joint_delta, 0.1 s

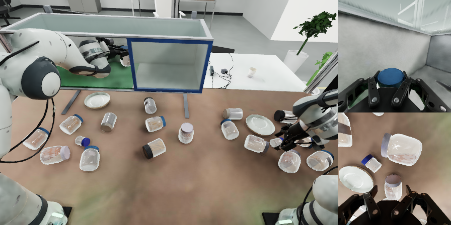R joints -14 -13 4 -164 44 152 64, 367 -561 112, 16 29 -94, -91 41 -3, 88. L joints -22 35 15 -83 -126 143 126, 872 310 380, 79 -60 -13, -61 -79 0, 73. Camera -144 34 822, 71 -1 -71, 2 -100 3

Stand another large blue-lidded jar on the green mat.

L500495500492499498502489
